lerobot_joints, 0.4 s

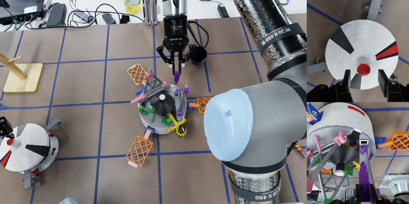R joints 102 -41 35 -41 -83 9, 551 -79 230, -71 -1 -71, 0 -100 1, 16. L joints -49 -74 -126 -69 89 -169, 351 504 182, 0 0 -100, -51 86 0, 46. Camera 171 -8 803, 42 2 -91, -4 -100 -4
{"right_j1.pos": 102.3, "right_j2.pos": -41.3, "right_j3.pos": 35.4, "right_j4.pos": -41.4, "right_j5.pos": -82.6, "right_j6.pos": 9.5, "right_grip.pos": 19, "left_j1.pos": -48.9, "left_j2.pos": -74.1, "left_j3.pos": -126.2, "left_j4.pos": -69.5, "left_j5.pos": 89.4, "left_j6.pos": -168.8, "left_grip.pos": 53}

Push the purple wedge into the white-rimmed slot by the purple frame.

{"right_j1.pos": 101.8, "right_j2.pos": -42.1, "right_j3.pos": 42.2, "right_j4.pos": -47.7, "right_j5.pos": -82.9, "right_j6.pos": 8.3, "right_grip.pos": 0, "left_j1.pos": -48.9, "left_j2.pos": -74.1, "left_j3.pos": -126.2, "left_j4.pos": -69.5, "left_j5.pos": 89.4, "left_j6.pos": -168.8, "left_grip.pos": 52}
